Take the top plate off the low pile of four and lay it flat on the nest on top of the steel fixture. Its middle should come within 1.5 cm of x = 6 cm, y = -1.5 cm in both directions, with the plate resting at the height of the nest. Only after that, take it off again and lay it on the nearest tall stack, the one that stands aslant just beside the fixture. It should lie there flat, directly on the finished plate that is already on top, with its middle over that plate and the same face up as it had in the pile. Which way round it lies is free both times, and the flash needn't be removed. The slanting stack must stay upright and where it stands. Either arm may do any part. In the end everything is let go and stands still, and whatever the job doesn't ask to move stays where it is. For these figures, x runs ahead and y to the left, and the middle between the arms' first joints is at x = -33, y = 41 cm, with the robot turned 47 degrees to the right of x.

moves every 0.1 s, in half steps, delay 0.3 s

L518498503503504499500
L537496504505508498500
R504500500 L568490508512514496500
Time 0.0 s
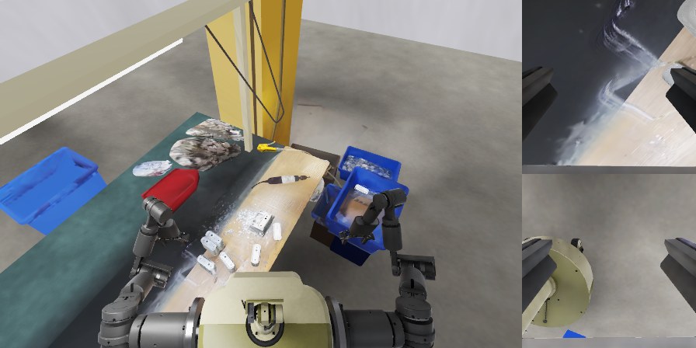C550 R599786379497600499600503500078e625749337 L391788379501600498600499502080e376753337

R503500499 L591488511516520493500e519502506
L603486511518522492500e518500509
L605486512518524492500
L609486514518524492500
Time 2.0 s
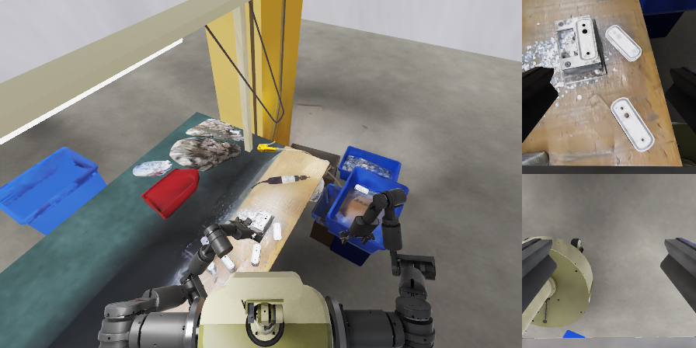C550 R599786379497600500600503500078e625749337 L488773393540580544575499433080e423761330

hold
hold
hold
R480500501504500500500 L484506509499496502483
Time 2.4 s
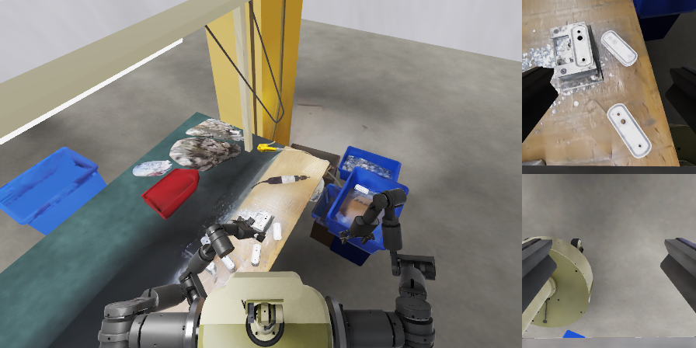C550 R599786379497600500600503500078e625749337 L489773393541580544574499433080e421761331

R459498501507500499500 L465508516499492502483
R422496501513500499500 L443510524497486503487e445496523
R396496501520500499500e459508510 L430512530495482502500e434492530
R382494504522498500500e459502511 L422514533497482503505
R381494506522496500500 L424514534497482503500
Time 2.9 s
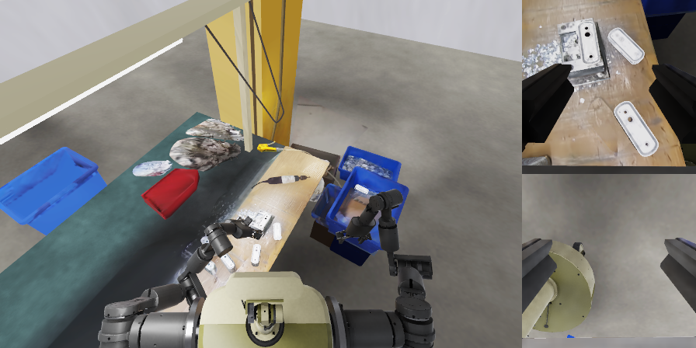C550 R593785379497600504600503500078e622750337 L484774395538581545577499436059e419761331

R379498512524498499500 L425514532497482503500e449494514
R379500516524498499500 L425514532497482503500e446490515
R383502524524498499500e441494513 L424514534496482505500
R385504529524498499500e445488513 L425512532494482504500
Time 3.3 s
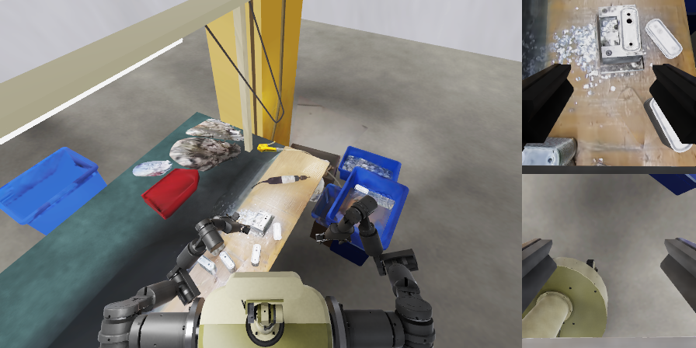C550 R569785380498598519600502500078e610752339 L468777402530583547585499447061e408760335

R393508535524498499500 L438510527495486502500
R398510539524500499500 L452508522497488501500
R403514549524500499500 L477506510500494500500
R406518557524498499500 L493502501
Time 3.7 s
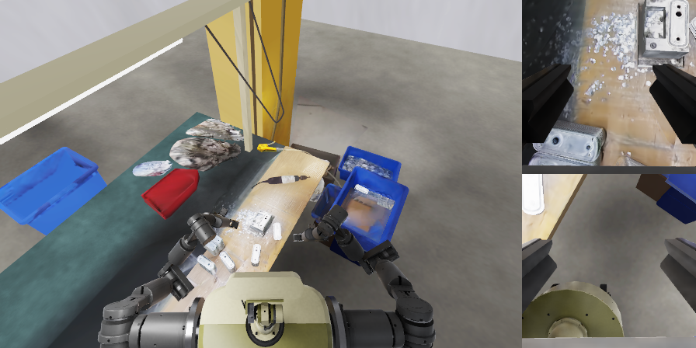C550 R542786386498592539600501501078e595752341 L452779409522585548591499459061e400759337

R414522563524498499500
R422524566524500499500
R441518550518500499500
R458512535512500498500e478490502
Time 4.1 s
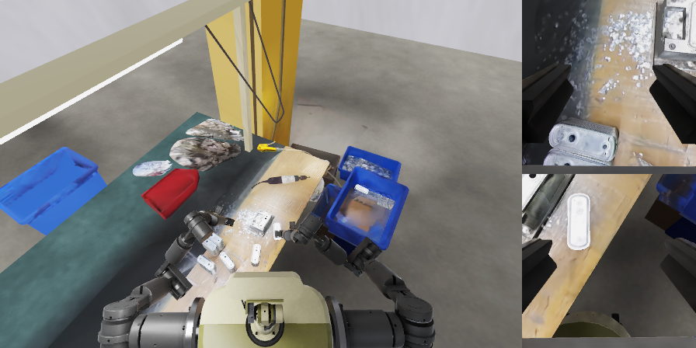C550 R525789397499585553600501501078e584752340 L448780411520585548592500461061e398759337

R480506518e491492505
R494500504
hold
hold
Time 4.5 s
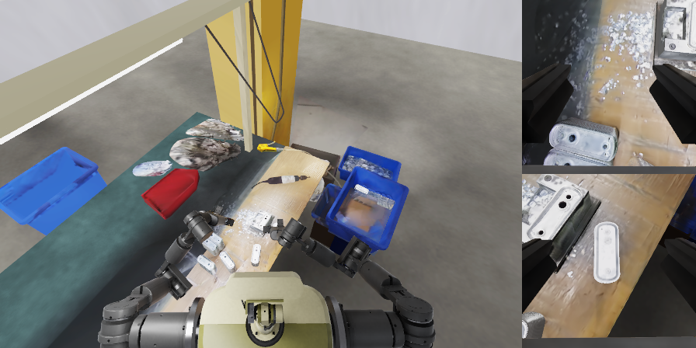C550 R514793406500579561600500501078e577751339 L448780411520585548592500461061e398759337

R500520515
R501542529502500501500
R504564538504500501492
R505580545504500500492
R505570530504500500488
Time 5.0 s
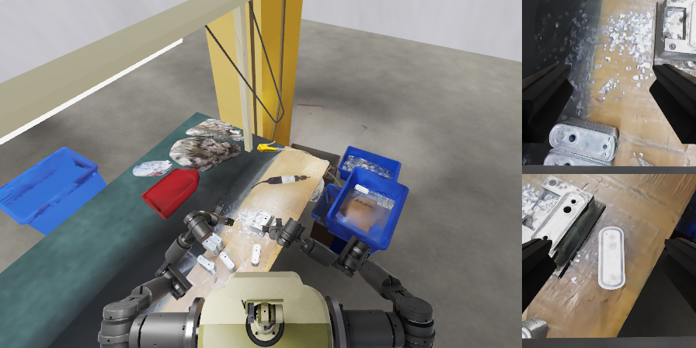C550 R513796409499578563600500501078e578752338 L448780411520585548592500461061e398759337

R503554514503500499494
R499538502500500500492
R500524494500500500494
R500512494
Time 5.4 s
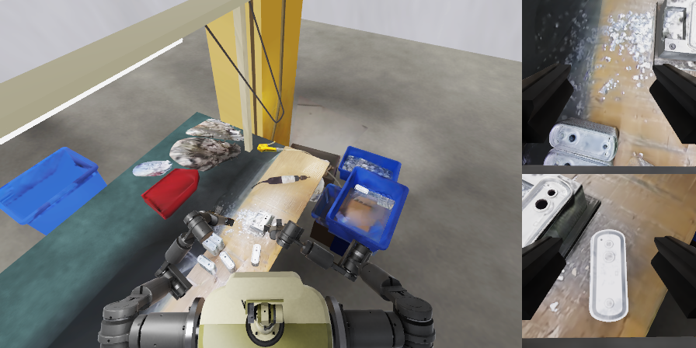C550 R514810416500576565600500501064e579755336 L448780411520585548592500461061e398759337

R500504494
R500502496
R500502496
R500500496
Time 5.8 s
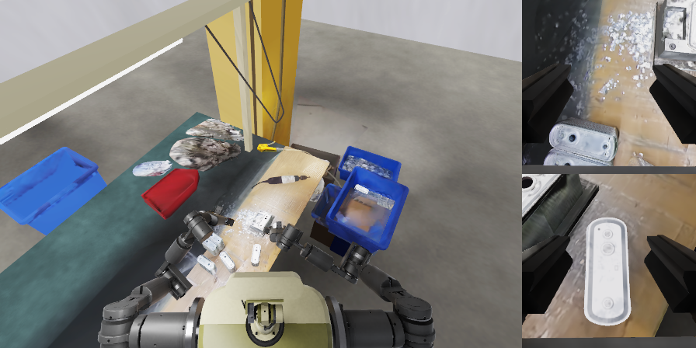C550 R514813415500576565600500501058e580757334 L448780411520585548592500461061e398759337

R500502496
hold
hold
hold
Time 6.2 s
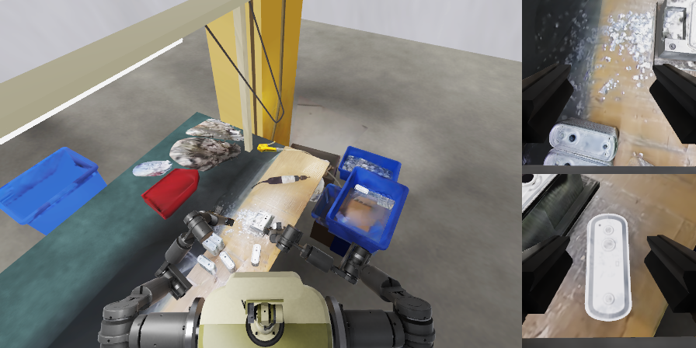C550 R514813414500576565600500501058e580757334 L448780411520585548592500461061e398759337

hold
R501502498500500500492
R501502496500500500492
R500504496500500500494
R500504496
R500504496
R501504498
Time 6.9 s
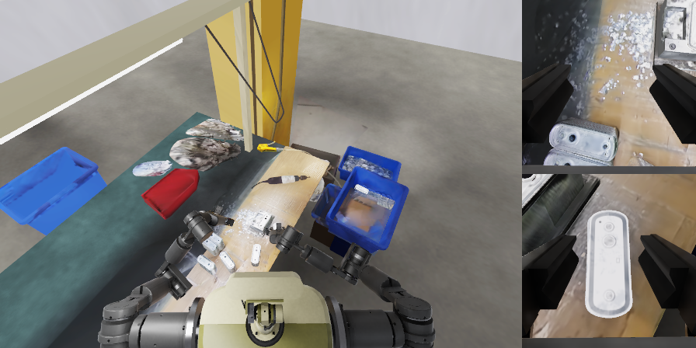C550 R514814413500576565600500501048e580757334 L448780411520585548592500461061e398759337

R501504498
R500502496
R500504496
R499504497
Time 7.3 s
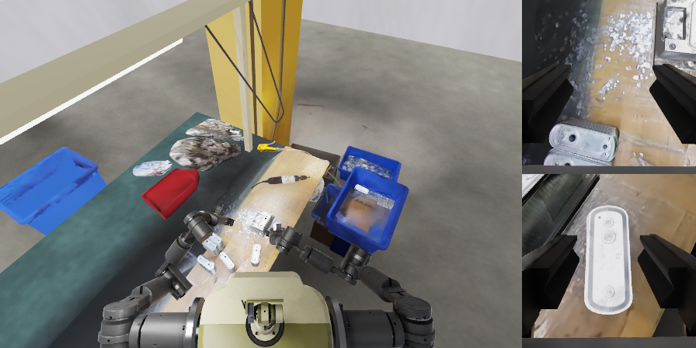C550 R514815413500576565600500501048e580758333 L448780411520585548592500461061e398759337

R500504496
R500502496
hold
hold
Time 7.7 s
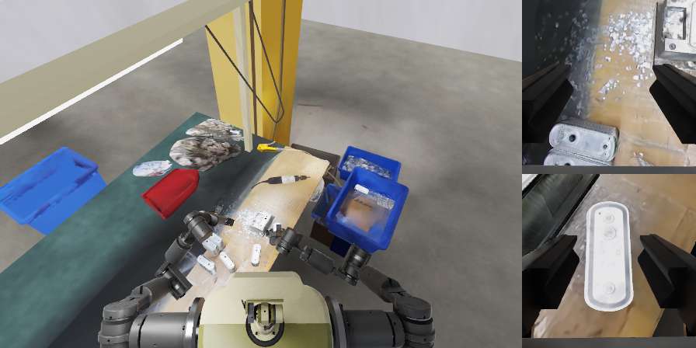C550 R514815412500576565600500501048e580758333 L448780411520585548592500461061e398759337

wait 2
R501502498500500500495
R500502496500500500495
R500502496500500500495
R501500498500500500490
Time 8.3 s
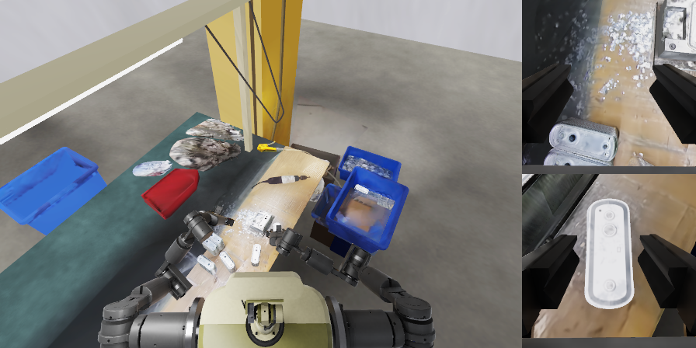C550 R514816412500576565600500501048e580758332 L448780411520585548592500461061e398759337

R500500500500500500490
R500500500500500500490
R500500500500500500490
R500500500500500500495
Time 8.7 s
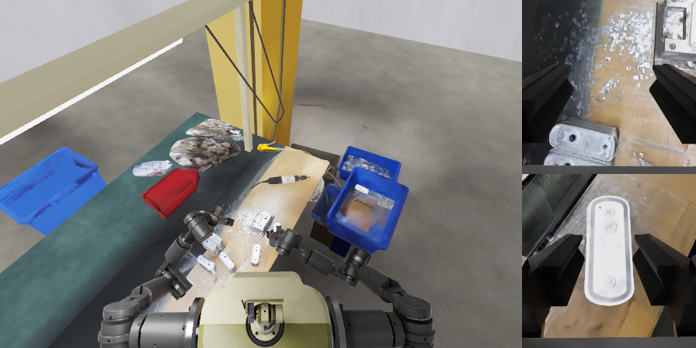C550 R514816411500576565600500501036e580759332 L448780411520585548592500461061e398759337

R497480501500502500495
R495462502500502500495
R480448511500504500505
R466440521500506500500
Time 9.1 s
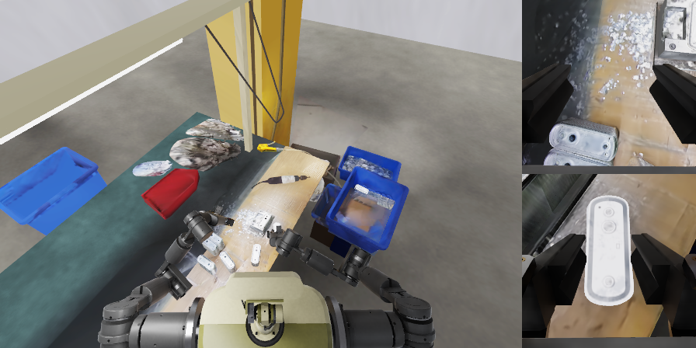C550 R514816411500576565600499500036e579758333 L448780411520585548592500461061e398759337

R454450524501508503500
R451464526499510502500
R445480530500510500500
R440490532500510500500
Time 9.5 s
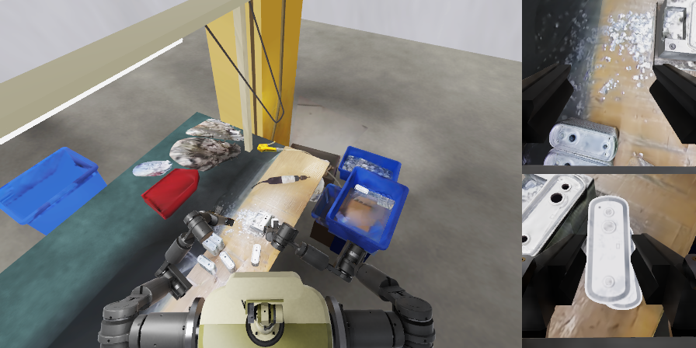C550 R509806413502576565600500497036e572753335 L448780411520585548592500461061e398759337

R452506524500508500500
R465516518500506500500
R484520509e492454525
R498516506
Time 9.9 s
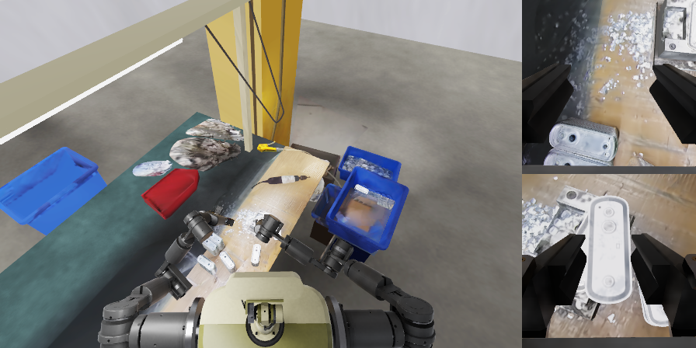C550 R499803420507576564599500489036e558744336 L448780411520585548592500461061e398759337

R497510501
hold
hold
hold
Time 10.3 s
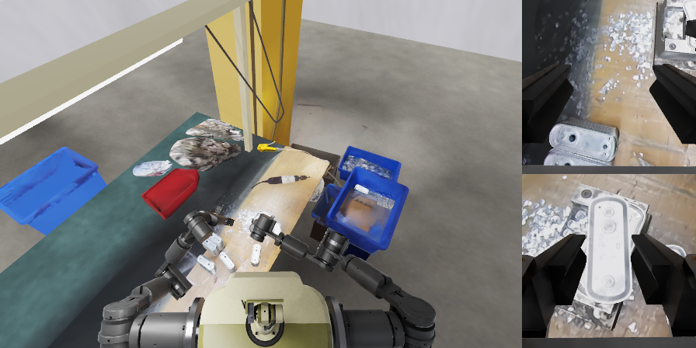C550 R495806421507576564599501488036e554736339 L448780411520585548592500461061e398759337

hold
R500500500500500500514
R500500500500500500514
R500500500500500500512
hold
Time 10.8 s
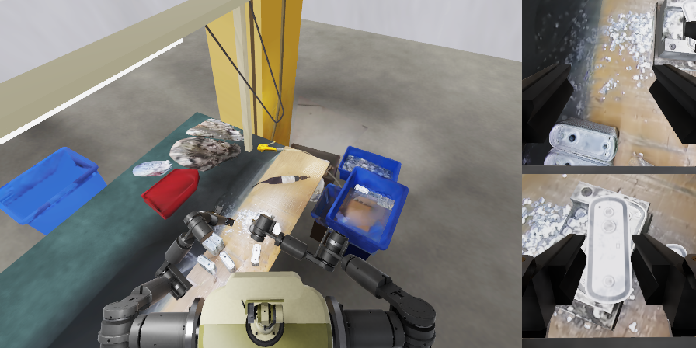C550 R495806421507576564599501488037e554736339 L448780411520585548592500461061e398759337

hold
hold
hold
R500478500500500500519
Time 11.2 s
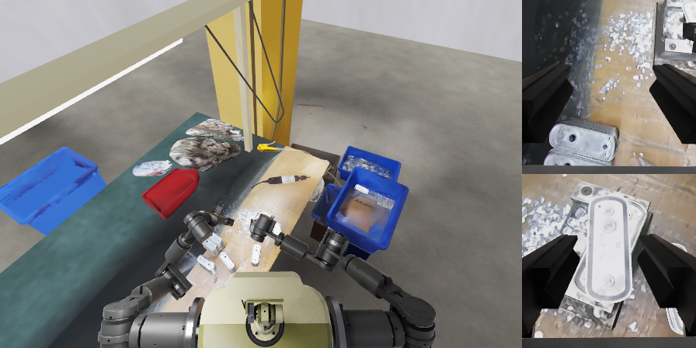C550 R495806421507577564599501488048e554736339 L448780411520585548592500461061e398759337

R501458498500500500519
R516446487497498501514
R531446476496498500505
R558454459491496501500 L520508508500496500500
R574462444487494499500 L539516516500494500500
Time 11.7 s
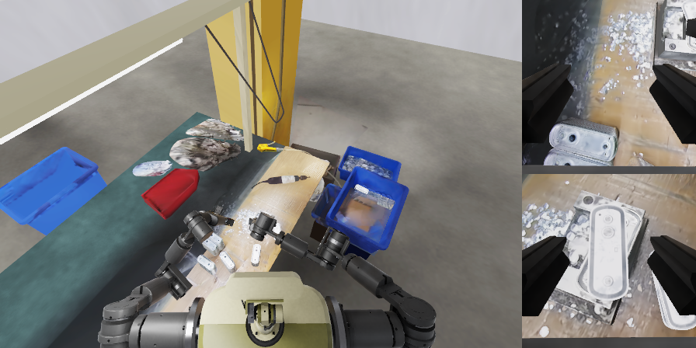C550 R496801420507577564599501488063e556736340 L448780411520585548592500461061e398759337

R593470434486494498500 L570528524500490500500
R594472426485492500500 L589538531500486500500
R602476424485492500500 L601540534500486500500e555472520
R602478424483492500500 L600540536500486500500e552462527
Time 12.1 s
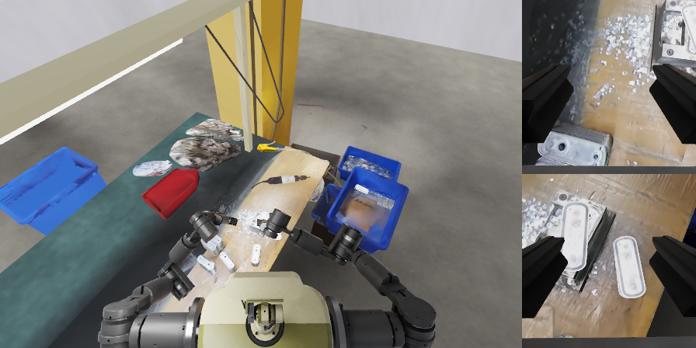C550 R508791410505581558600500492064e571738346 L454782413518585549594500465061e402758338

R599480426483492500500 L599540538501488503500
R596482427484492502500 L602538537500488500500
R573488443488494502500 L597536533500488500500
R552492463492496499500 L591536530500488500500e561424531
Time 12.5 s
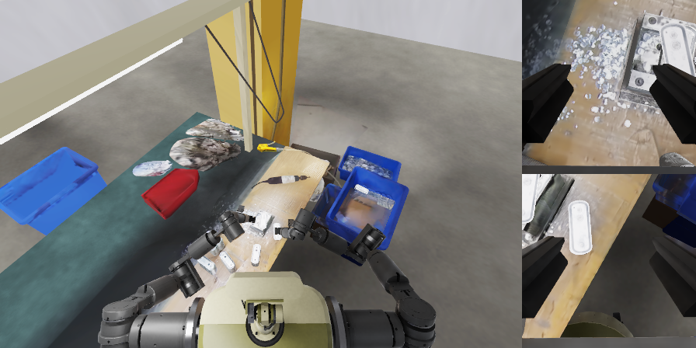C550 R531785392501588547600500499064e591741348 L476793421512586550597500477061e417751341

R523496481 L566534518500490500500e528428537
R506498496 L537528510
Re514482508 L516524498
Re515480510 L505518493
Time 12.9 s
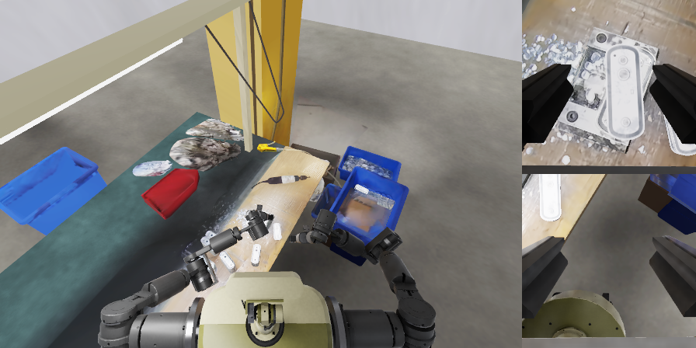C550 R542784384499591541600500502064e602741348 L494800426509586551599499485061e429742344

L500510494
L500504496
L500500496
L500502496e504514491
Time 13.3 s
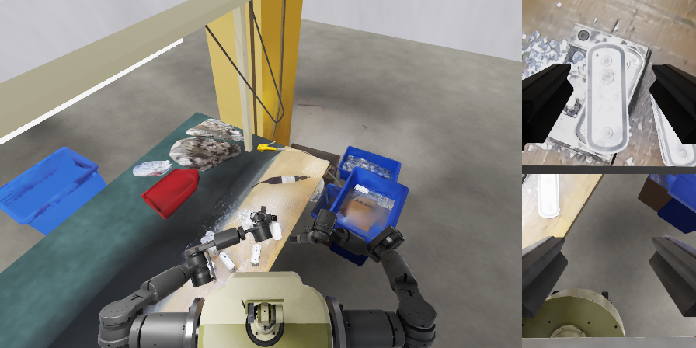C550 R542783384499591541600500502064e603739349 L497805426507586551599500486061e430737347

Re514480508 L500502496e504514489
Re515478510 L500502496
hold
hold
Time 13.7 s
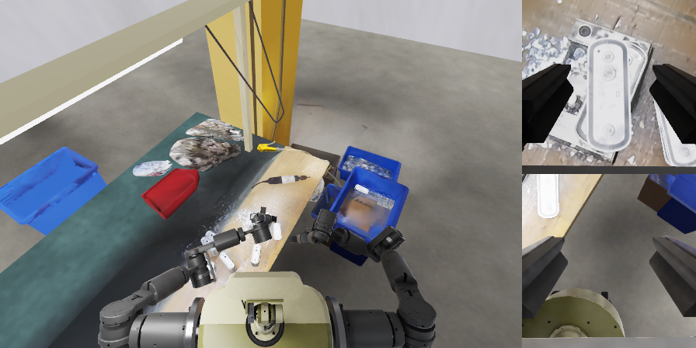C550 R542784383499591541600500502064e604739349 L496805426507586551599500486061e430738346

hold
hold
L498502499500498500488
L497502497500498500488
L497502497500500500491
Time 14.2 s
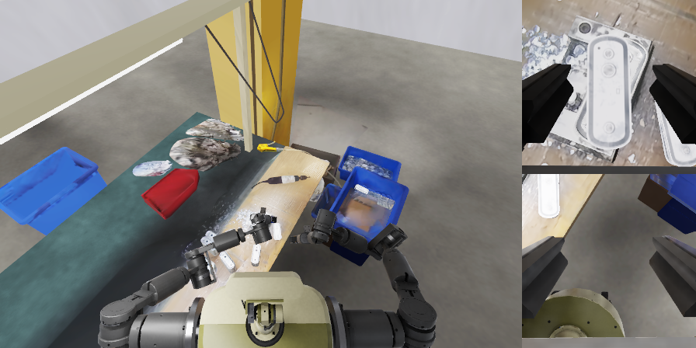C550 R542784383499591541600500503064e605737350 L496805425507586551599500486061e430739345

L499504497
L499504497
L497504497e503516488
L496504499e503516488
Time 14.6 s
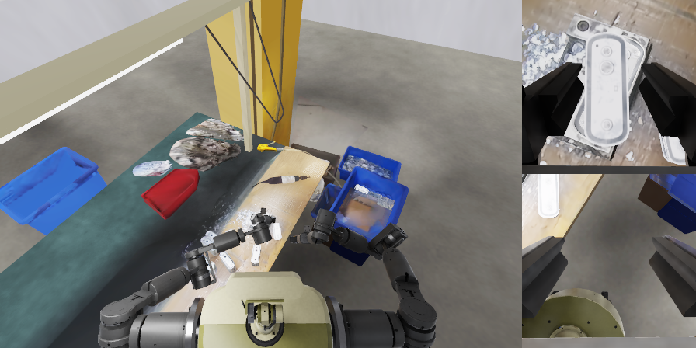C550 R542784383499591541600500502064e605736350 L497805425507586551599499487047e430740345

hold
hold
hold
hold
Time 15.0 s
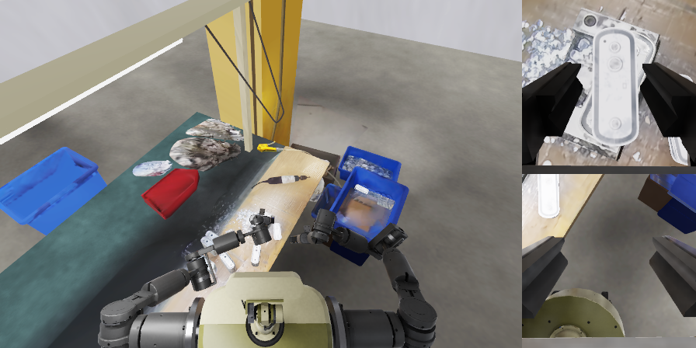C550 R542784383499591541600500502064e605736350 L495807425507586551599500487048e430741344

L501500498500500500495
L500500496500500500495
L500500496500500500495
L499500497500500500490
L500500500500500500490
L500500500500500500490
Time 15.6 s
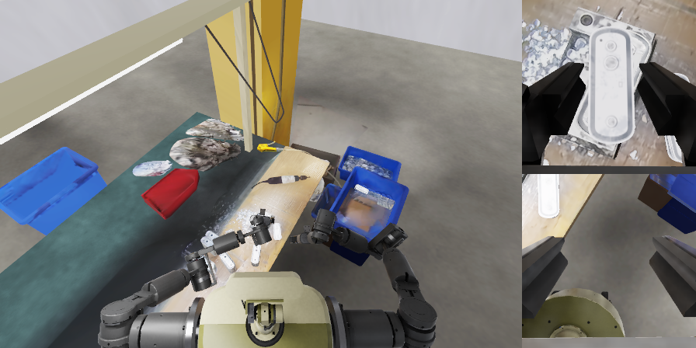C550 R542784383499591541600500502064e605736350 L496806424507586551599499487043e430742344

L500500500500500500490
L500500500500500500495
L500500500500500500514
L500500500500500500514
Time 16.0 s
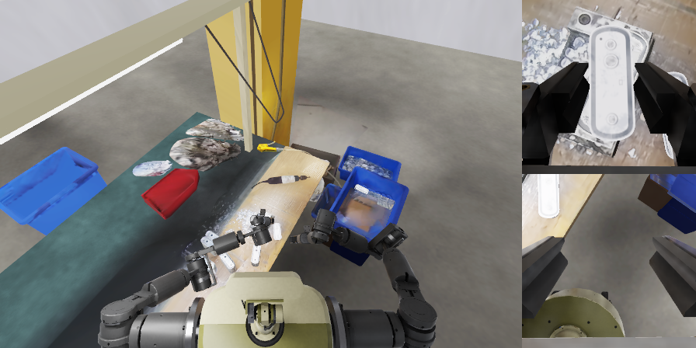C550 R542784383499591541600500502064e605736350 L496806424508586551599499486037e430742344

L500500500500500500511
hold
hold
hold
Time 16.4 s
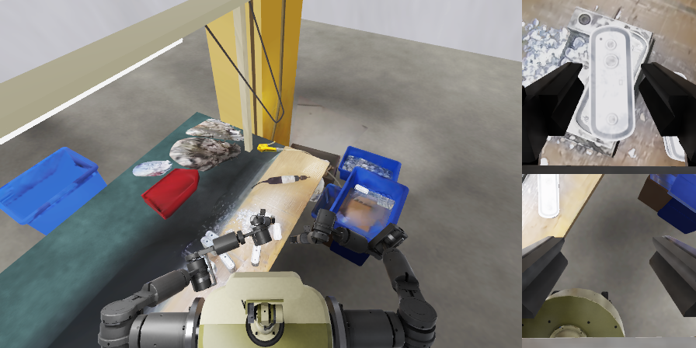C550 R542784383499591541600500502064e605736350 L496806424508586551599499486047e430742344

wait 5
L501500498
L500500496
L500500494
L500500496
L500502496e502514490
L500502496e503514488
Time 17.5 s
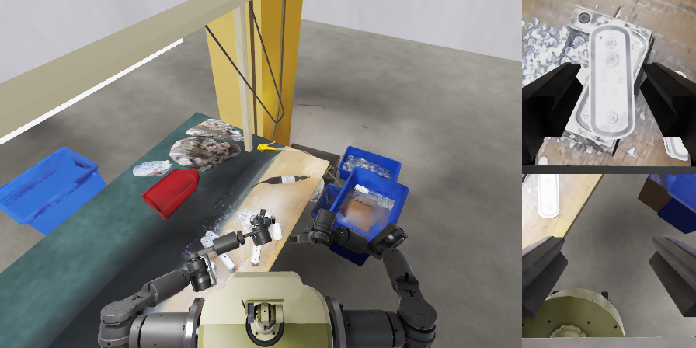C550 R542784383499591541600500502064e605736350 L496806423507586551599499486048e430742343

L500502496
hold
hold
hold
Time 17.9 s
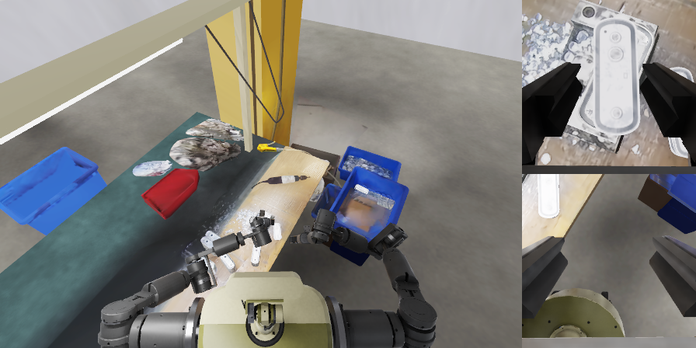C550 R542784383499591541600500502064e605736350 L495807422507586551599500487048e430744343

hold
L499500497
L500500496
L500500494
L500500494
L500500496
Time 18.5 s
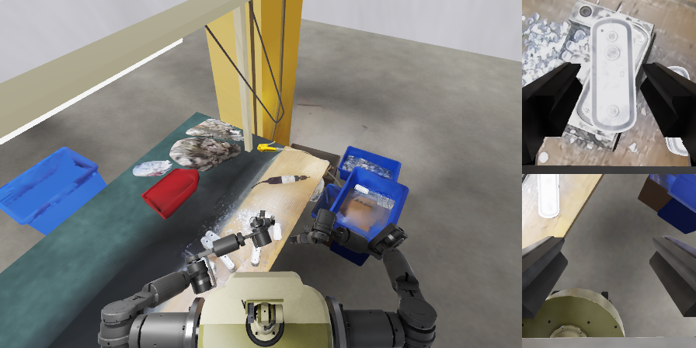C550 R542784383499591541600500502064e605736350 L496807422507586551599499487048e430744342

L500500496
L498500495e502512490
L498500495e503512488
L500500496
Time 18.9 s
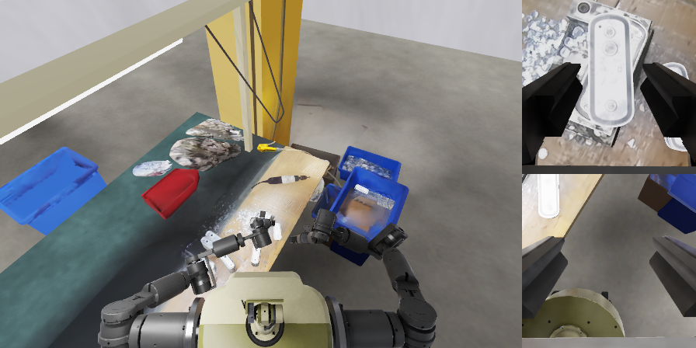C550 R542784383499591541600500502064e605736350 L496806421507586551599499486048e430745342

hold
hold
hold
hold
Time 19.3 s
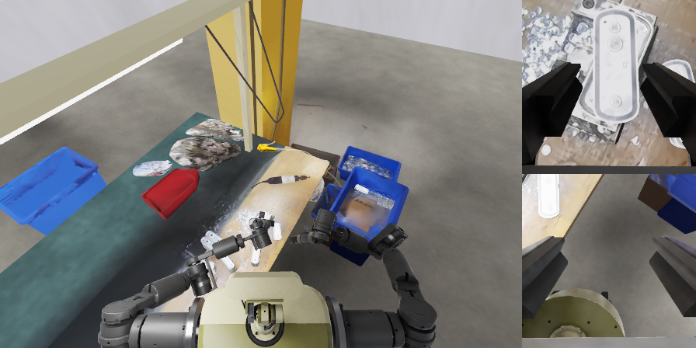C550 R542784383499591541600500502064e605736350 L495807420507586551599500487048e430746341

L501500498
L500500496
L500500496
L500500494
L500500494
L500502496
L500502496
L498500495
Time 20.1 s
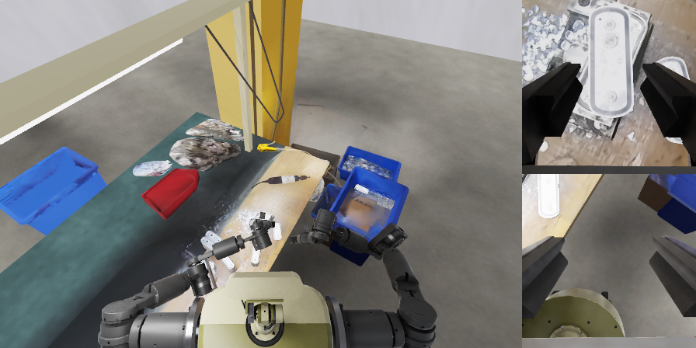C550 R542784383499591541600500502064e605736350 L496806419507586551599499486048e430747340

L498500495
Le504508491
Le506508491
hold
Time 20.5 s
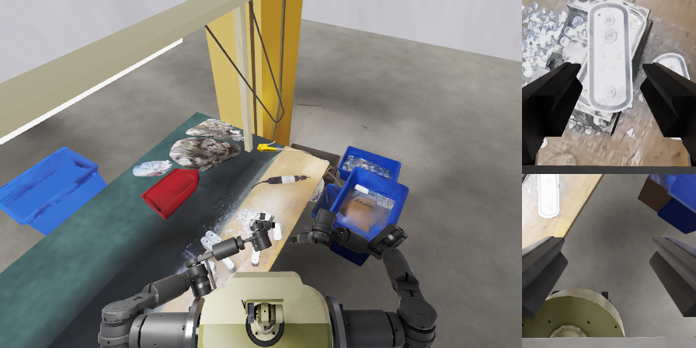C550 R542784383499591541600500502064e605736350 L496806418508586551599499486048e429747340

hold
hold
L501500498
L501500496
